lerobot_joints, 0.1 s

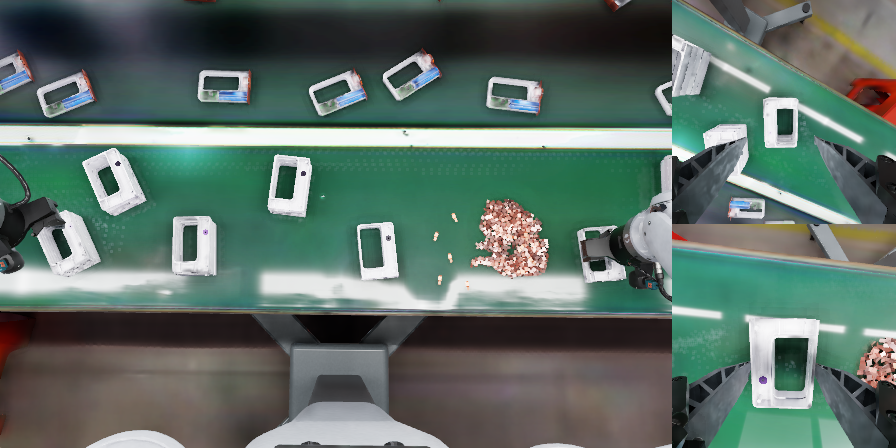R joints 2 -12 -43 -86 -83 -48 2, 303 -463 19, 0 0 -100, -9 100 0, 64. L joints -16 2 33 -94 28 -56 -59, 304 492 135, 0 0 -100, -48 88 0, 81. Camera 166 13 1000, 18 0 -98, 1 -100 0
{"right_j1.pos": 1.6, "right_j2.pos": -11.5, "right_j3.pos": -43.3, "right_j4.pos": -86.4, "right_j5.pos": -83.4, "right_j6.pos": -48.4, "right_j7.pos": 1.9, "right_grip.pos": 77, "left_j1.pos": -16.0, "left_j2.pos": 1.9, "left_j3.pos": 33.1, "left_j4.pos": -93.7, "left_j5.pos": 28.0, "left_j6.pos": -55.9, "left_j7.pos": -58.5, "left_grip.pos": 98}

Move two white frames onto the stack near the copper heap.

{"right_j1.pos": 1.6, "right_j2.pos": -11.5, "right_j3.pos": -43.3, "right_j4.pos": -86.5, "right_j5.pos": -83.2, "right_j6.pos": -48.3, "right_j7.pos": 2.2, "right_grip.pos": 62, "left_j1.pos": -16.0, "left_j2.pos": 1.9, "left_j3.pos": 33.1, "left_j4.pos": -93.7, "left_j5.pos": 28.0, "left_j6.pos": -55.9, "left_j7.pos": -58.5, "left_grip.pos": 100}
